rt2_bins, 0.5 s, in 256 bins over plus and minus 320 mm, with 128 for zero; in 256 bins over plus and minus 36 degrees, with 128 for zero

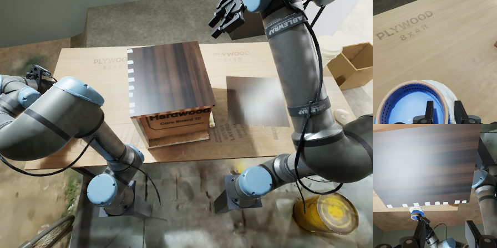R 389 -132 618, -3 61 -79, -100 -5 0, 49. L 525 559 209, 55 -38 -75, -56 -83 1, 28. Camera -162 -15 1014, 48 -3 -88, -6 -100 0

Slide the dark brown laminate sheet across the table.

0 128 128 128 128 128 128 111 128 121 164 117 145 120 168
